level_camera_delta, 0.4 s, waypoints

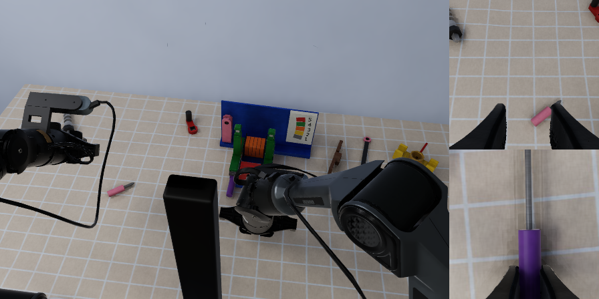R 68 745 464, 7 94 33, 98 0 -19, 14. L -273 559 524, 9 69 72, 99 0 -12, 27. Camera 766, 0 74 67, 100 0 0

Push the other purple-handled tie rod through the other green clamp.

R501498509501500500486 L500500500500500500501
